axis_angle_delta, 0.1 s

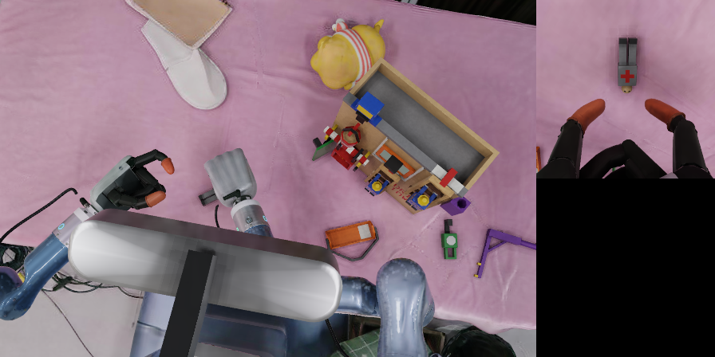R 383 91 83, 6 -1 -100, 78 62 4, 43, tips 29 98 122, 23 133 140, 4 69 73, -14 77 67, -32 79 67. L 335 159 311, 9 -91 42, 95 -4 -30, 35, tips -17 92 120, -3 123 150, 7 71 81, 25 77 72, 45 80 77. Camera 228 -36 1111, 18 4 -98, 20 -98 0

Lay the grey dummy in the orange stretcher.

right position: -0.1 1.0 -1.4; rotation: 0.41 0.89 -0.21 2.2; gripper: 4.9; index: 0.0 -0.1 0.0; little: 0.0 0.0 0.0
left position: 0.0 0.0 0.0; gripper: 4.0; thumb: 0.0 0.0 0.0; index: 0.0 0.0 0.0; ring: 0.0 0.0 0.0
